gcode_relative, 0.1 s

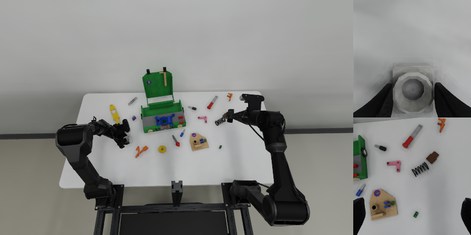R 276 -292 307, 56 9 -82, -1 -99 -12, 98. L 295 266 22, 12 -31 -94, -92 -38 1, 40. Camera -126 -9 991, 50 -1 -87, -2 -100 1

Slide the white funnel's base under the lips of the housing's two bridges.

T1 G91 G1 X0.0 Y0.0 Z0.0 A0.0 B0.0 C0.0 S99.8
T2 G91 G1 X-0.4 Y-1.4 Z8.7 A0.0 B0.1 C-0.2 S0.0
